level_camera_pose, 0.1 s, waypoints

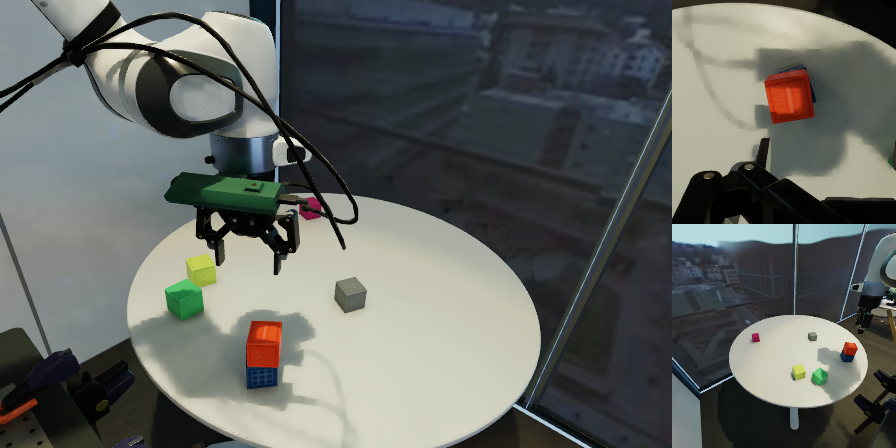R -107 350 492, -1 100 -3, -99 0 15, 88. Camera 578, 4 47 88, 100 -8 0
R473588373499600497401500515088

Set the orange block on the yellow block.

R479605370500600500400500495088
